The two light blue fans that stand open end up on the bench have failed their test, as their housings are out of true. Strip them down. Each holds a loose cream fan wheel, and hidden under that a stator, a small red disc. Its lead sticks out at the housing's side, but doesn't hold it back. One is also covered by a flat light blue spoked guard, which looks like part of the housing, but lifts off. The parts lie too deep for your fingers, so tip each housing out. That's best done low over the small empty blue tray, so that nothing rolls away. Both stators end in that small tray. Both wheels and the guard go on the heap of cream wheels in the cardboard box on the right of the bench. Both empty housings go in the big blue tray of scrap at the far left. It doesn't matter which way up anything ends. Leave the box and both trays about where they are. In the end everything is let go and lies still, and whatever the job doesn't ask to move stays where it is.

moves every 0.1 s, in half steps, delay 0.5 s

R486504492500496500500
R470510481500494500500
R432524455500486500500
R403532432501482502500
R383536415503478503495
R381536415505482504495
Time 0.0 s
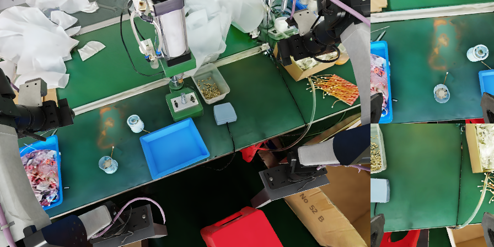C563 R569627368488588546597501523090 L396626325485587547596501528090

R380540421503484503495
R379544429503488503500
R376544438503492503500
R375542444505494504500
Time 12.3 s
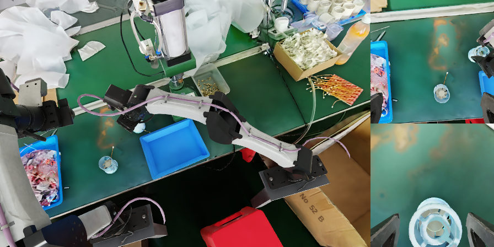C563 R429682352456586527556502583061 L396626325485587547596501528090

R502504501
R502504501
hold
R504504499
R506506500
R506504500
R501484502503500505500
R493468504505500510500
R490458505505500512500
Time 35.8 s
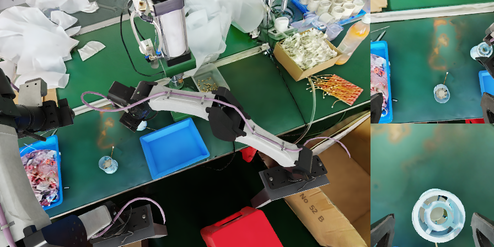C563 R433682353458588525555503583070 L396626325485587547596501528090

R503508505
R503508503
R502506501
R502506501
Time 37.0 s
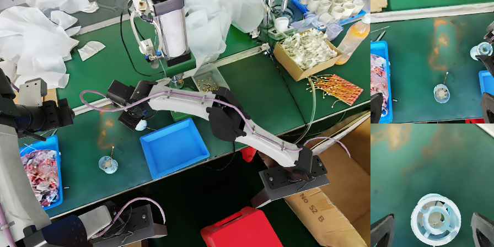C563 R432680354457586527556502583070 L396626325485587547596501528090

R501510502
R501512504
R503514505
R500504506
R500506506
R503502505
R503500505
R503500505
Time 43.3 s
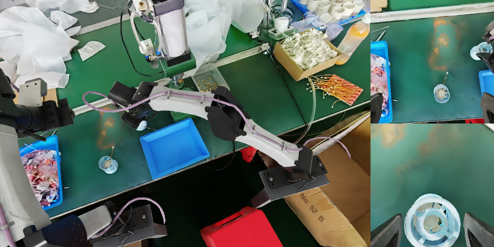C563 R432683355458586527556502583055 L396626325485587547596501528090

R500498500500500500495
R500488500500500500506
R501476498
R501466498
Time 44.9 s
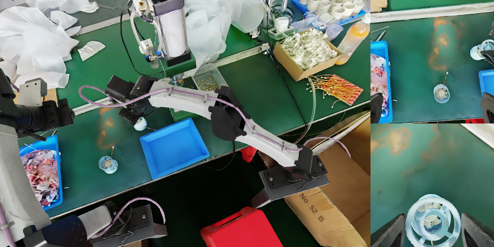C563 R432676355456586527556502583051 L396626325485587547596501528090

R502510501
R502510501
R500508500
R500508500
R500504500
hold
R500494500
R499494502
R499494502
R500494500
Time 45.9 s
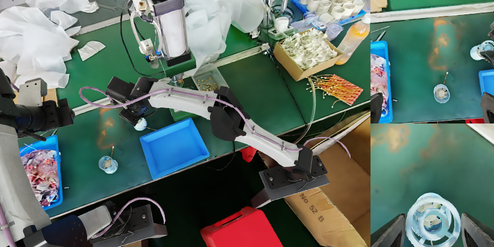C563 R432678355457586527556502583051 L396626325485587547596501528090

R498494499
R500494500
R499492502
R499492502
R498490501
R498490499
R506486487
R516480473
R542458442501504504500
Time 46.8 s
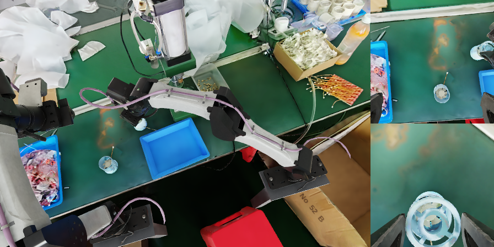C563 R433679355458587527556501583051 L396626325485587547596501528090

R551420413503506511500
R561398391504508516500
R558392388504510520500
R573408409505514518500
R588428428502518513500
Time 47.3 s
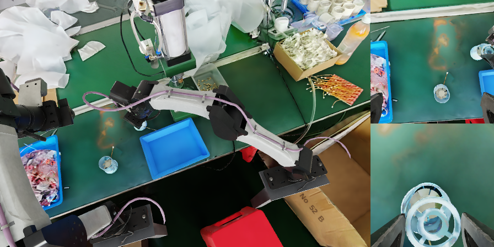C563 R437683353462589526556500583051 L396626325485587547596501528090

R605444454502520509500
R615450469502522509500
R627456494502522509500
R633458508503522509500
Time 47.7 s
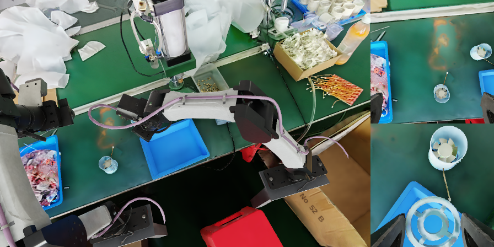C563 R449672335462588527557500582051 L396626325485587547596501528090

R638466526502522507500
R644472541502522507500
R649480554503524505500
R653486556502522501500
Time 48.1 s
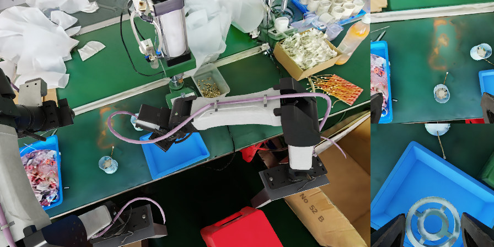C563 R468665325462588530562500578051 L396626325485587547596501528090

R648490558501518498500
R645496560499516498500
R642504563497514497500
R638508562495512496500
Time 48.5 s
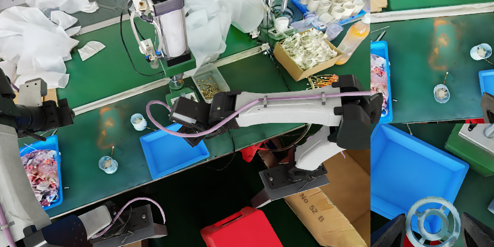C563 R492660329463586535570502571051 L396626325485587547596501528090

R630510568495510496500
R623510572495508496500
R613512575494506498500
R608512580496504501500
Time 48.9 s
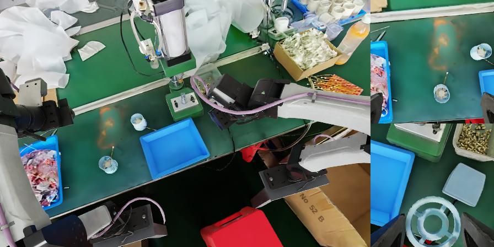C563 R517657341467584543581502558051 L396626325485587547596501528090

R601514588496504501500
R596506599501504504500
R594494611507506506500
R597486616511508505500
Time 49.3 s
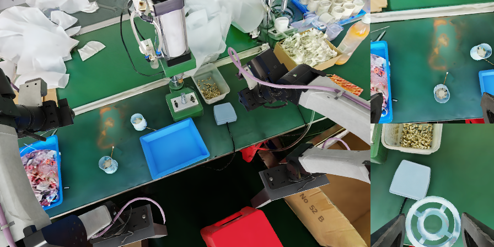C563 R541658355476585547590501543051 L396626325485587547596501528090

R598488619511510505500
R600490619509510505500
R605492619509512505500
R609494618509514505500
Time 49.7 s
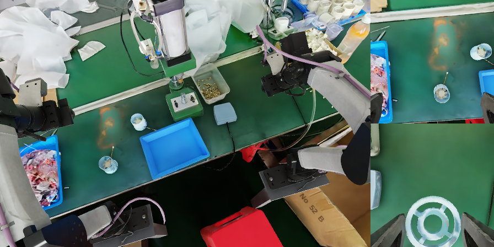C563 R563663369485588544595501530051 L396626325485587547596501528090

R606496613507516504500
R605498610507516504500
R589498595505514504500
R575500578503512505500
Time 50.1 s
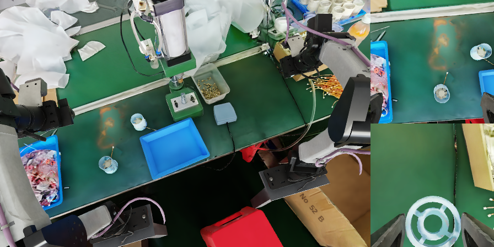C563 R582663387490588547598501518051 L396626325485587547596501528090

R549500552502508507500
R530502532500506506500
R511506512498502508500
R501506504498500508500
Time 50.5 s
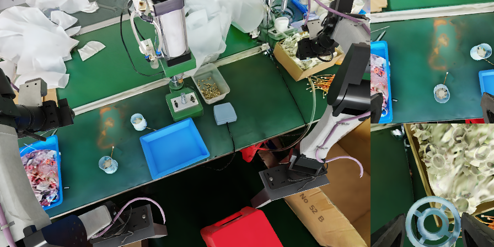C563 R601664405496587550600501506051 L396626325485587547596501528090

R499506502498500508500
R498506501498500508500
R498506501498500508500
R499504502498500508500
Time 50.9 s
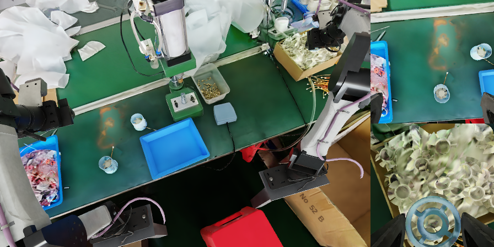C563 R610664413500585552600500501051 L396626325485587547596501528090

R499504502498500506500
R498504501
R496502501
hold
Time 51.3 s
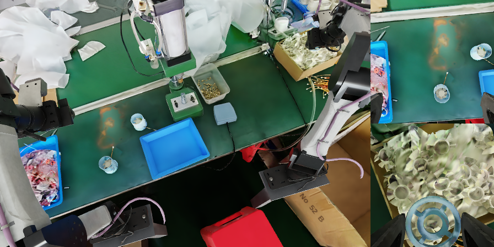C563 R610664414499586552600500501051 L396626325485587547596501528090

hold
hold
hold
R501504502
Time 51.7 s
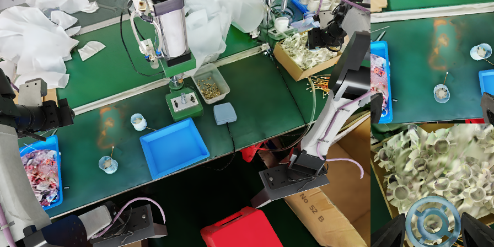C563 R611664414498586551600502501051 L396626325485587547596501528090

R503508503
R508520507
R514530510
R519538514
R523542515
R519538512
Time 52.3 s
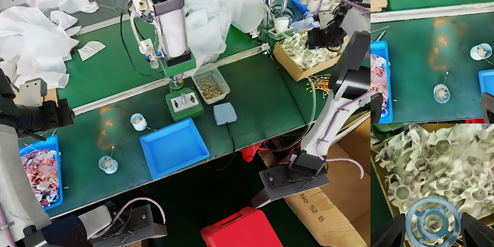C563 R611665414497586551600503501051 L396626325485587547596501528090

R516534509
R511526505
R510522503
R506518500
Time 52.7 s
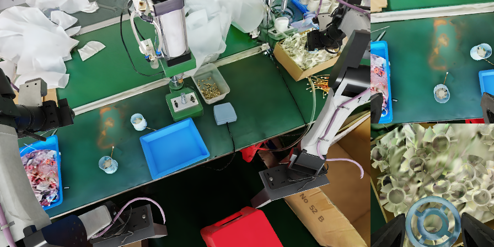C563 R612669415497587550600504500051 L396626325485587547596501528090

R504516499
R503514497
R501514496
R501512496
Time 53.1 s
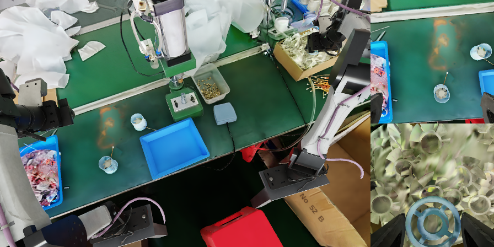C563 R614673417497586551600504500051 L396626325485587547596501528090

R501512496
R501510496
R502506499
hold
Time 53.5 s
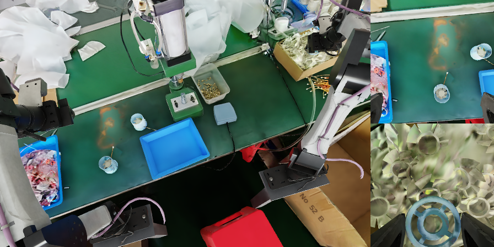C563 R615673417497586551600504500051 L396626325485587547596501528090

hold
hold
hold
hold
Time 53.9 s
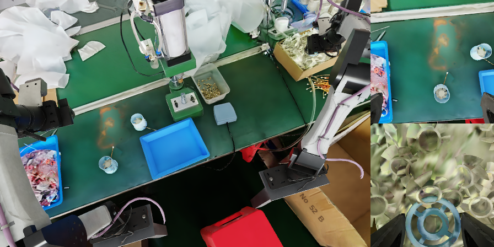C563 R614674417497586551600503501051 L396626325485587547596501528090

R499502498500500500516
R499502498500500500516
R499500498500500500511
R500496500
R501494502
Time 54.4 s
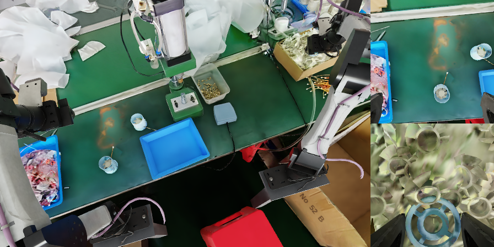C563 R615674417497586551600503501051 L396626325485587547596501528090

R501494502
R497470497
R492448493
R489424488
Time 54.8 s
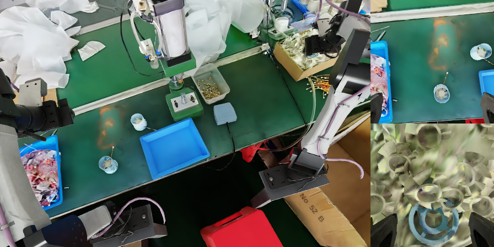C563 R615675416497586551600503501066 L396626325485587547596501528090

R485402487
R486412490
R488430490
R490454491
R492470491
R493470496
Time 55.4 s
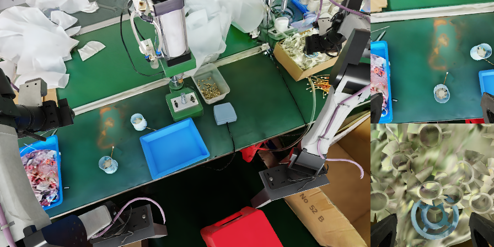C563 R614673416496587549600504501066 L396626325485587547596501528090

R494468498
R496468499
R498470501
R498480501
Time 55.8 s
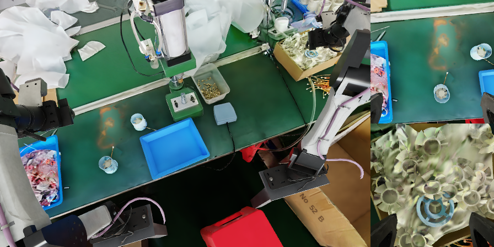C563 R614667415497587550600503501066 L396626325485587547596501528090

R498494501
R498506501
R498508501
R500508500
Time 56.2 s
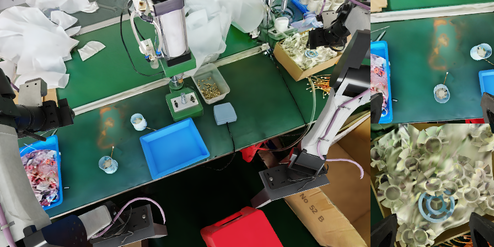C563 R614665414496587549600503501066 L396626325485587547596501528090

R502508501
R502508501
R502506501
R502506501
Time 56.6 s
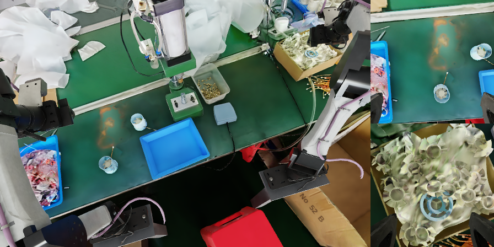C563 R613662414497586551600503501066 L396626325485587547596501528090

R502506501
R502506501
R502506501 L504516495505492504500
R502506501 L509534490510486507500
R502506501 L518576476522464517500
R502506501 L524598469538446526500
R502506501 L520616468551428534500
R500506500 L505610474562414537500
R502506501 L495606482570402539500
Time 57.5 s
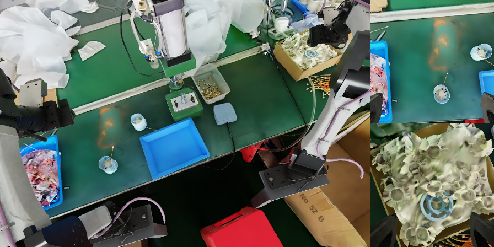C563 R613662414498586551600502501066 L396627325485587547596501528090

R502506501 L490602478578394540500
R500504500 L485592473575400537500
L484582468574410532500
L488568469565432526500
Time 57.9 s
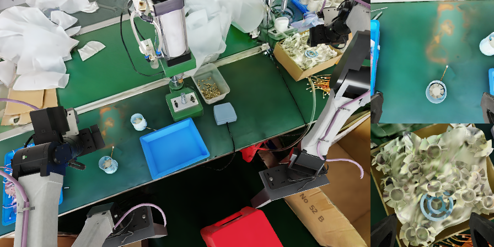C563 R613662414498586551600502501066 L406650316469580551590509542090

L495558469557454519500
L491536474547470512500
L489510486541480504500
L488490497530488503500
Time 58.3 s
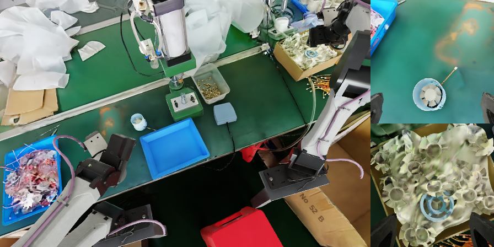C563 R613663414497586551600503501066 L411671311439563548569513571090

L487488496517494507500
L485488494507498511500
L484488491502500513500
L484488491500500515500
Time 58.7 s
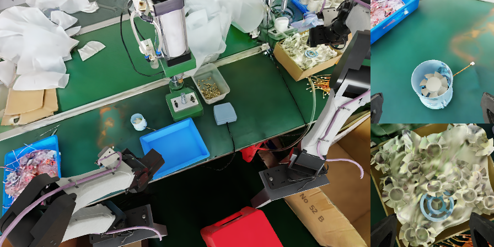C563 R613663414497586551600503501066 L412682306424549543552506585090

L484488491498502514500
L486490492496502513500
L488492492497502512500
L493494494498500508500
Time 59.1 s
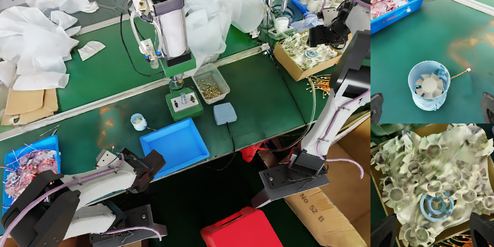C563 R613663414497586551600503501066 L412682306424548544547495588090

L497498497
hold
hold
hold
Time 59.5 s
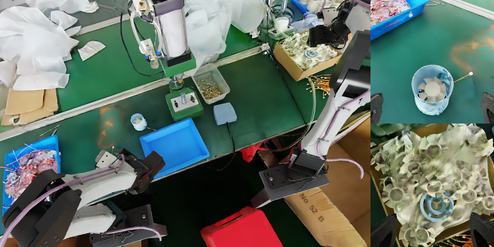C563 R613663414497586551600503501066 L411681305422545544548496588090

hold
L499508504
L496514505
L492532512
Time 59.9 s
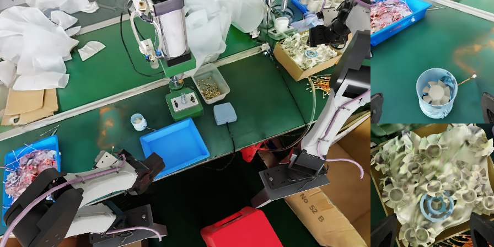C563 R613663414497586551600503501066 L410681305421542544548499588090

L484548518
L480554525
L484552533503504497500
L491540539506506493500
L494528540508508494500
L499516537510506495500
L503510532507506496500
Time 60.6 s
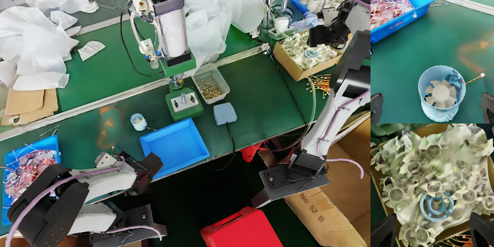C563 R613663414497586551600503501066 L407686305420543542547501589090

L507504527507506496500
L505502518505504497500
L502502513
L503502511
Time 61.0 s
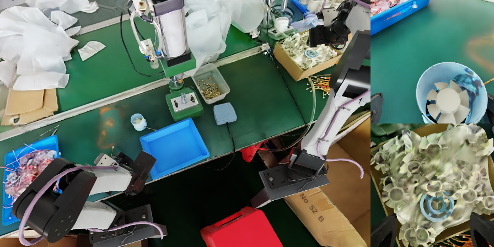C563 R613663414497586551600503501066 L403692306420543541546501589090

L502502509
L503502505
L501502502
hold
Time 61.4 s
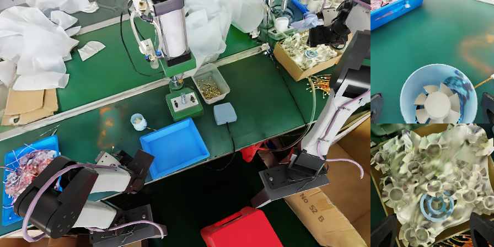C563 R613663414497586551600503501066 L404693309421543544548500588090

hold
hold
L500502500500500500494
L500502500501500498494
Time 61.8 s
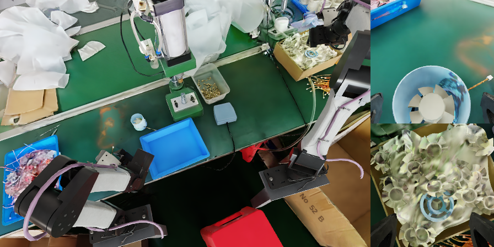C563 R613663414497586551600503501066 L404693310421543545549498587090

L500500500501500498488
L500500500501500498488
L502500501501500498488
L502498501501500498488
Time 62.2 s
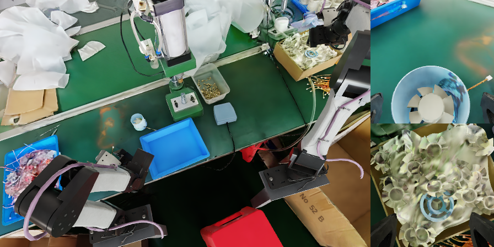C563 R613663414497586551600503501066 L404693310421543545549498587089

L502498501501500498488
L502498501501500498488
L502500501500500500488
L500500500500500500488
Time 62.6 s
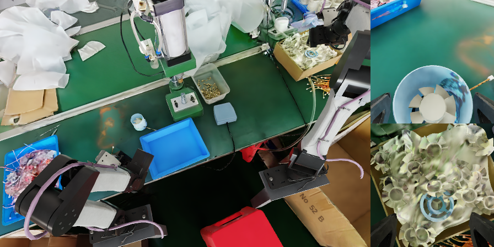C563 R613663414497586551600503501066 L403693310421543545549498587073

L502500501500500500488
L502500501500500500488
L502500501500500500494
L500500500500500500494
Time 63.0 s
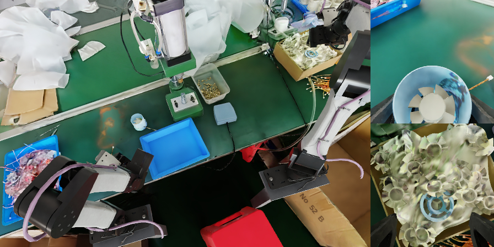C563 R613663414497586551600503501066 L404693310422543545549498587058

L500488500500500500494
L500476500500500500504
L501450502
L503426505
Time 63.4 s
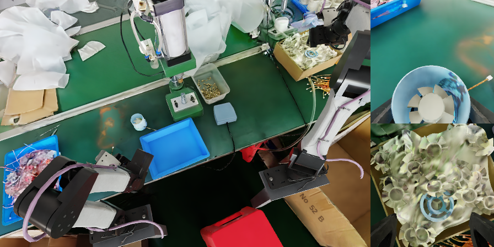C563 R613663414497586551600503501066 L404693310422543545549498587051

L501430504
L497446497494500505500
L495476490490500505500
L495490490490500505500
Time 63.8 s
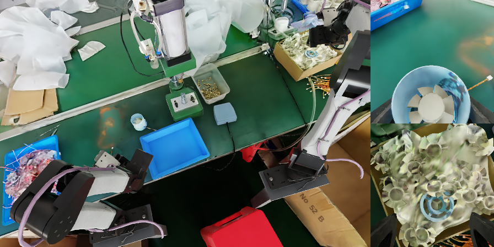C563 R613663414497586551600503501066 L403691309422543544549498587051

L499492498
L501492504
L503490509
L505490510
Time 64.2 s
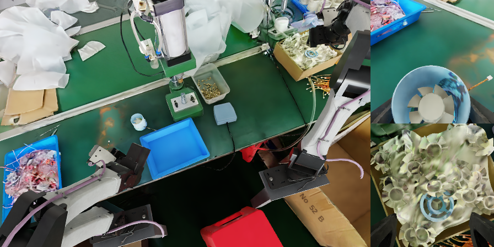C563 R613663414497586551600503501066 L404682311422543546549495587051

L503492509
L503494505
hold
hold
